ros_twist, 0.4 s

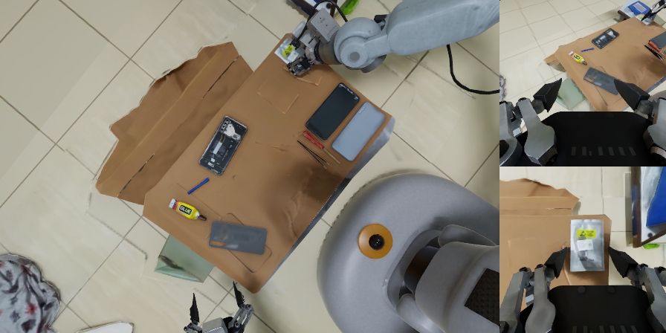R 569 -318 12, 40 -6 -92, -12 -99 1, 75. L 417 306 162, 57 -45 -68, -61 -79 0, 92. Camera 476 66 966, 3 -5 -100, -83 -55 0

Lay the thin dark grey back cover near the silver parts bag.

right_twist: {linear: {x: -0.036, y: 0.112, z: 0.055}, angular: {x: 0.01, y: -0.06, z: 0.13}}
right_gripper: {position: 0.076}
left_twist: {linear: {x: 0.000, y: 0.000, z: 0.000}, angular: {x: 0.00, y: 0.00, z: 0.00}}
left_gripper: {position: 0.092}
